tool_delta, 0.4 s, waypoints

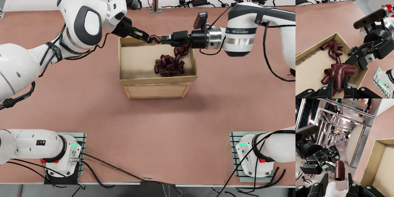R 56 642 478, -100 4 2, 5 95 30, 40. L -14 637 478, 71 70 9, 59 -52 -62, 22. Camera 1047, -2 95 32, 100 2 0

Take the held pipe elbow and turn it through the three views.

R501502522500500500501 L500500500500500500478
